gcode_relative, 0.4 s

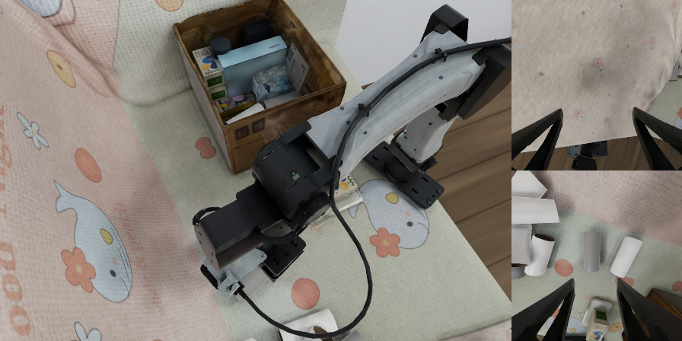R 387 -365 127, 17 0 -99, 4 -100 1, 58. L 272 249 304, 47 -1 -88, -2 -100 0, 98. Camera 474 -280 671, -31 -33 -89, -74 67 1

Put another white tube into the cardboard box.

T1 G91 G1 X3.7 Y3.6 Z-7.7 A0.2 B0.0 C0.3 S59.6
T2 G91 G1 X0.0 Y0.0 Z0.0 A0.0 B0.0 C0.0 S98.2
